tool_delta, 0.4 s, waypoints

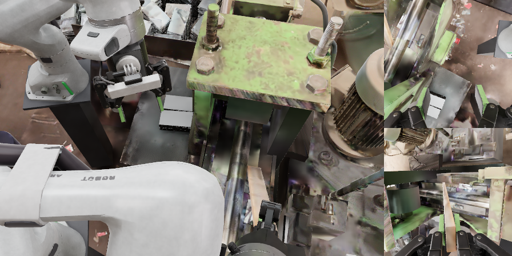R 120 536 114, 27 82 51, -17 56 -81, 15. L -104 566 354, 11 94 -33, -95 0 -31, 74. Camera 974, 0 87 49, 100 0 0

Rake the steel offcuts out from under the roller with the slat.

R500500503505500500485 L500500500500500500501
